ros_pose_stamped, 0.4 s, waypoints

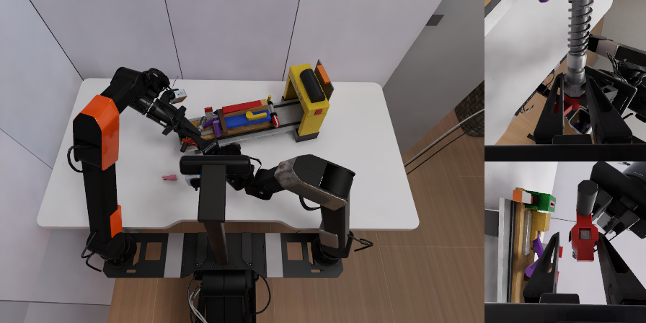R 264 77 164, 72 66 -20, 11 17 98, 38. L 284 81 169, -26 -79 -55, -9 -54 83, 22. Camera -178 -37 896, 46 -2 -89, -1 -100 2
right_pose: {position: {x: 0.2643, y: 0.0770, z: 0.1642}, orientation: {x: 0.294, y: 0.715, z: 0.573, w: 0.270}}
right_gripper: {position: 0.0377}
left_pose: {position: {x: 0.2843, y: 0.0806, z: 0.1695}, orientation: {x: 0.874, y: -0.101, z: -0.097, w: 0.466}}
left_gripper: {position: 0.0219}

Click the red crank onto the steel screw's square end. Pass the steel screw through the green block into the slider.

right_pose: {position: {x: 0.2566, y: 0.0716, z: 0.1663}, orientation: {x: 0.290, y: 0.715, z: 0.577, w: 0.266}}
right_gripper: {position: 0.0382}
left_pose: {position: {x: 0.2860, y: 0.0807, z: 0.1685}, orientation: {x: 0.875, y: -0.101, z: -0.095, w: 0.464}}
left_gripper: {position: 0.0000}
